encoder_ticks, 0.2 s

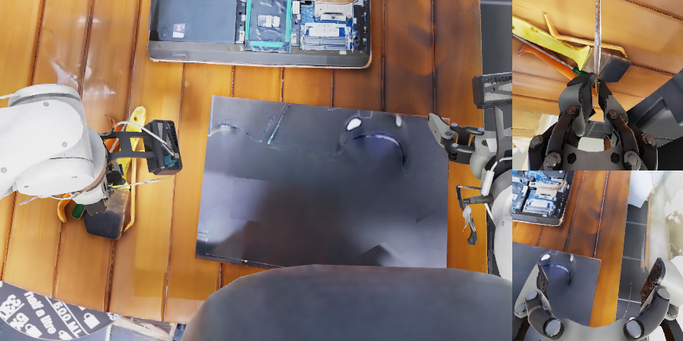R joints -88 -79 92 -127 -78 -3 63, 463 -240 150, 82 12 -56, 16 -99 3, 121. L joints -23 -35 39 -113 13 -16 -58, 340 259 83, 1 1 -100, -96 -28 -1, 2. Camera 171 37 953, 23 1 -97, 6 -100 0
1048,1153,3093,604,1165,2009,2770,121,1790,1653,2493,763,2198,1863,1384,2

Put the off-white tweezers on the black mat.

1048,1153,3093,604,1165,2009,2770,121,1817,1589,2456,742,2084,2073,1351,0
